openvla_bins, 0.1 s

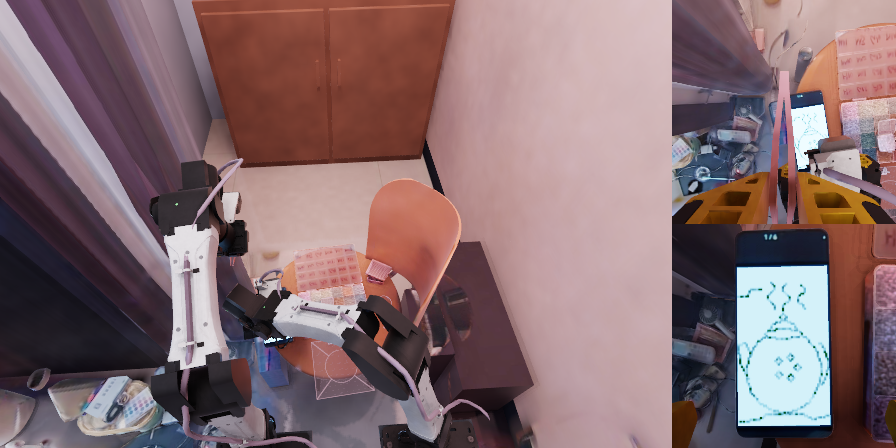R -152 242 872, -10 23 97, 98 -16 14, 94. L -219 48 728, -2 28 96, 100 -5 3, 12. Camera 894, -2 -65 -76

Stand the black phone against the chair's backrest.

128 128 128 128 128 128 255 128 128 128 128 128 128 24
